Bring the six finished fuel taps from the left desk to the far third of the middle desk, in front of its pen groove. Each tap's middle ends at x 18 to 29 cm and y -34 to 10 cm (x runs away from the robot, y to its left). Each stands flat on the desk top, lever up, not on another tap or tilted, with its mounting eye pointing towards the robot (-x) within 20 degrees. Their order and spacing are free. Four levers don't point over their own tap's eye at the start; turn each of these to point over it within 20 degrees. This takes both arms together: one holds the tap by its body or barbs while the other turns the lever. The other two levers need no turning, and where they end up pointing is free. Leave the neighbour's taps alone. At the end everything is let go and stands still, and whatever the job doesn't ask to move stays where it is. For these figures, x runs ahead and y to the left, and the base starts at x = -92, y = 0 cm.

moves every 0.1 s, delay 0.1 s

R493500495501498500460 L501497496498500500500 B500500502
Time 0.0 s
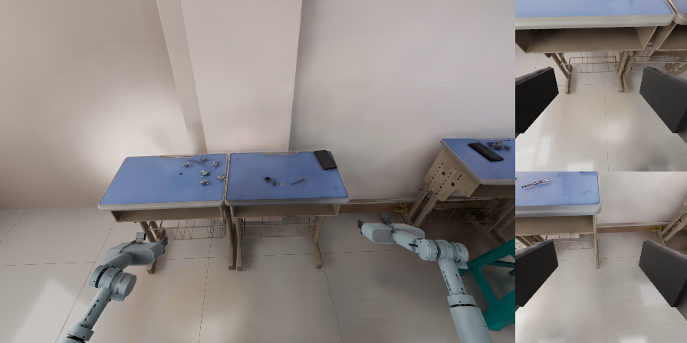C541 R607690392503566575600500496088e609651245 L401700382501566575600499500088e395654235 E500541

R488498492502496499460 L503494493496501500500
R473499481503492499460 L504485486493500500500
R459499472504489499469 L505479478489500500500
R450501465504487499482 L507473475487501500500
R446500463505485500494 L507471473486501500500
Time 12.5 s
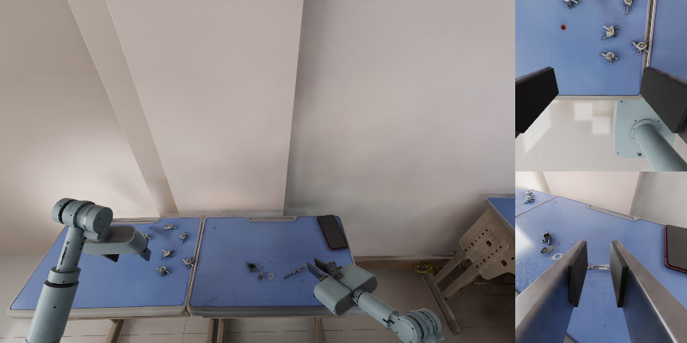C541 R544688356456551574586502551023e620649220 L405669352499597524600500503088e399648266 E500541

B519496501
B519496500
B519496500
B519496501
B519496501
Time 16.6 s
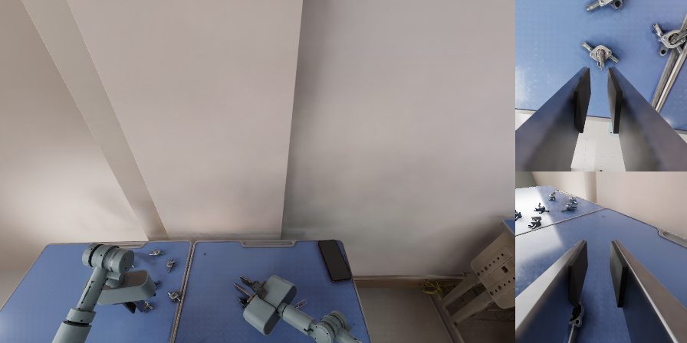C542 R481712343426539555560502580023e612656253 L410709323499600501599501515017e407658240 E500541

R476506499502496500500
R489503498
R497501499
hold
hold
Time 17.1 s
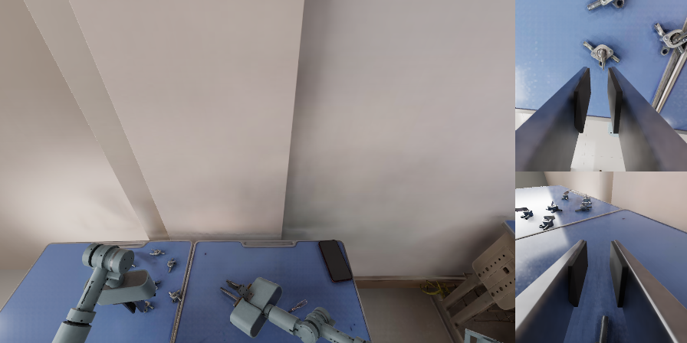C542 R475714342424538553557500582023e608654263 L410709323499600501599501515017e407658241 E500541

L500504504
L500507508
L500515512499499500500
L500520517
L499516511500499500500
L499511504
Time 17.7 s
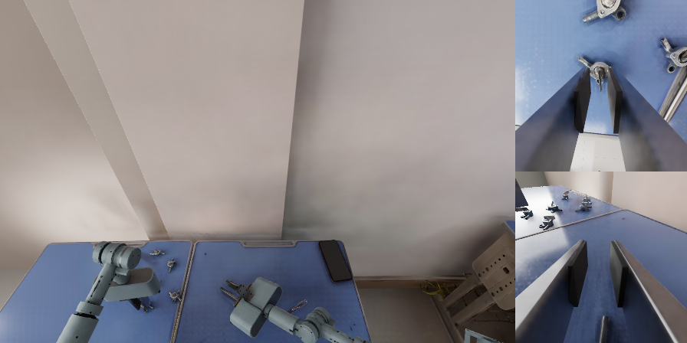C542 R475714342424538553557500582023e608654263 L410717329499600500599501516017e407657244 E500541

L500506501
L500503500e494500501
L500501500500500500483e493500501
L499501500500500500483
hold
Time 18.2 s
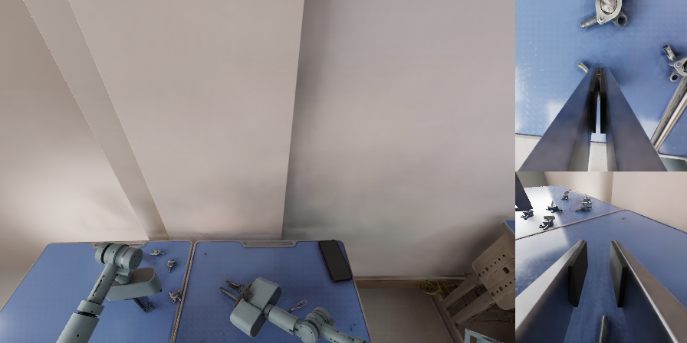C542 R475714342424538553557500582023e608654263 L410718330499600500599501517002e406657244 E500541

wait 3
L500496500
L500491500
L501484501
L502477502
L512480513
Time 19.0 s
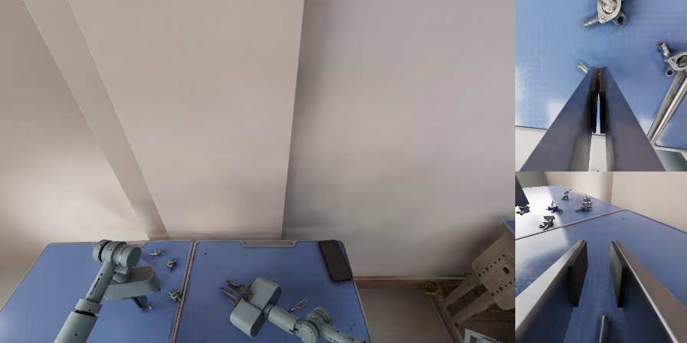C542 R475714342424538553557500582023e608654263 L410714329499600499599501517002e406657246 E500541

L521485522
L533492534
L541497543500501500499e513488544
L546498547e513484548
L545498548500502500499
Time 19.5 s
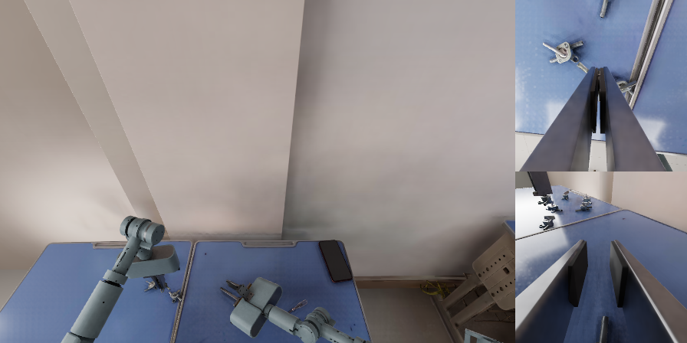C542 R475714342424538553557500582023e608654263 L427709347499600499599501517002e413651264 E500541

L547498548
L547497548501502500499
L543497544e512471547
L539497540e508468546
L525497529
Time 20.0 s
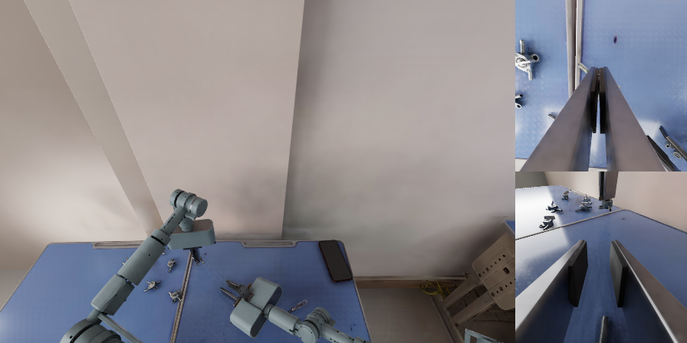C542 R475714342424538553557500582023e608654263 L449709368500600500599500514002e421641285 E500541

L514497518
L508499508
L502499503e495496506
L500500500e494498504
hold
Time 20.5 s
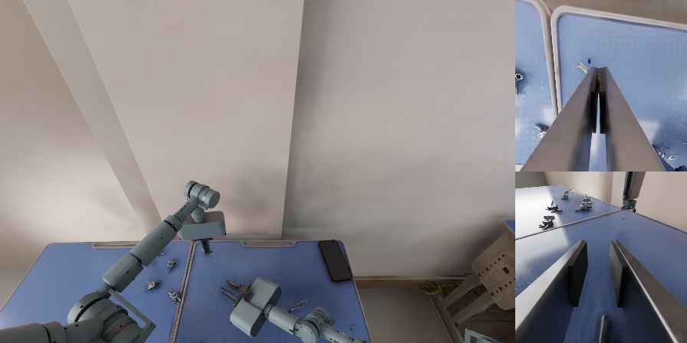C542 R475714342424538553557500582023e608654263 L455709374500600499599500514002e423634293 E500541

hold
hold
hold
hold
L500503500500502500499
L500506500500504500499
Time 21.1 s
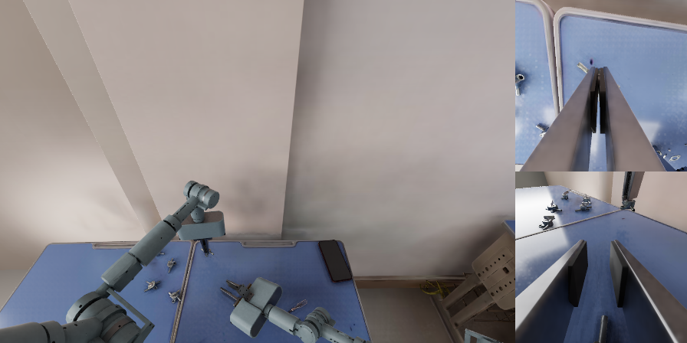C542 R475714342424538553557500582023e608654263 L454709375500600500599500513002e422634294 E500541

L500512500500504500499
L500518500499503500499e490497506
L500516499e488497507
L497511501
L498506500
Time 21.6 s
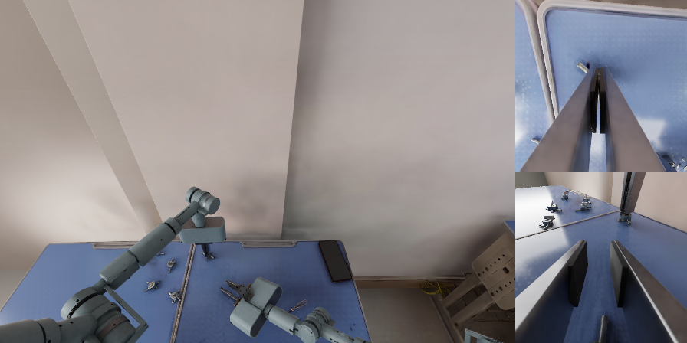C542 R475714342424538553557500582023e608654263 L455716375500600499600500508002e420633295 E500541

L499502500
hold
Le494499502
Le494500502
hold
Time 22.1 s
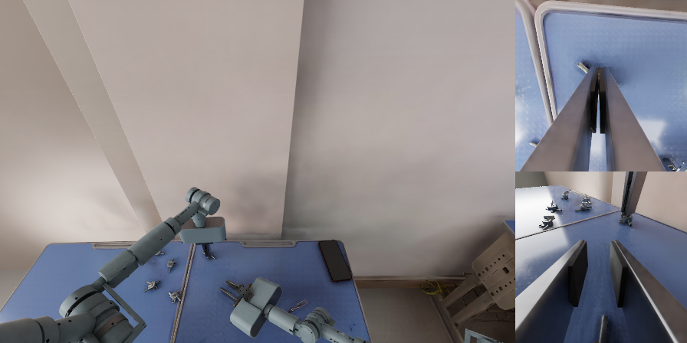C542 R475714342424538553557500582023e608654263 L455716375500600499600500508002e419633296 E500541

hold
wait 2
L500500500500500500515
L500499500500500500515
L498494499500502500507
L496490498500504500500
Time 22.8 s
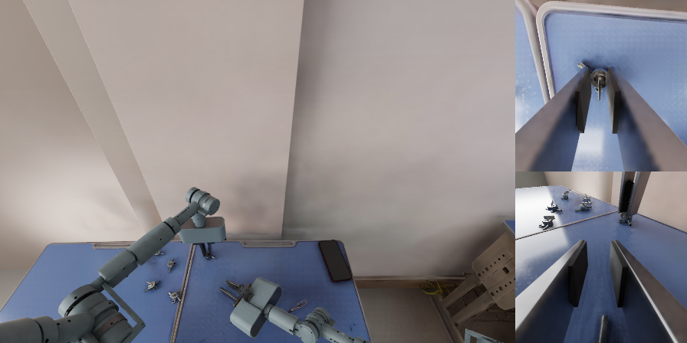C542 R475714342424538553557500582023e608654263 L454715375500600499600500507016e415633296 E500541

L485487496501515500500e474502500
L475486493500525500500e463503498
L458490490500536501500
L451493488500544500500
L445499486500546501500
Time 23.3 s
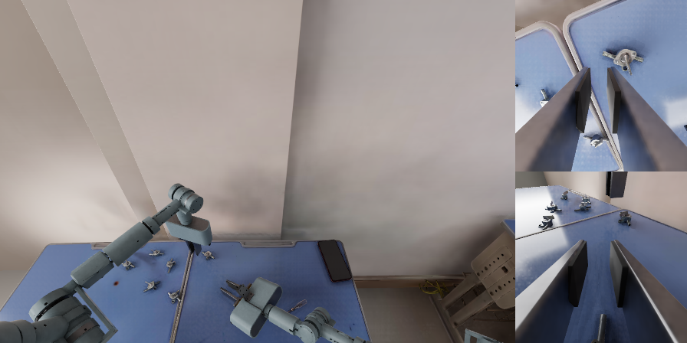C542 R475714342424538553557500582023e608654263 L442709372500600500592500462016e401634295 E500541

L445500486500548500500
L449500487500543500500
L454500488500537501500
L469500491500525501500
L480500495500515500500
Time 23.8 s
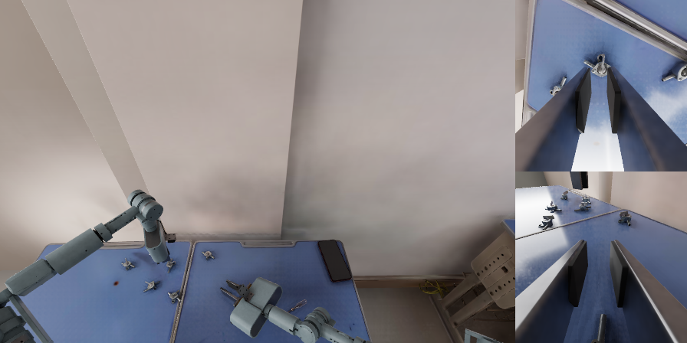C542 R475714342424538553557500582023e608654263 L415709365499600500535500406016e375631289 E500541

L491500498500507500500
L498500499
hold
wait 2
L504504500
L507508501
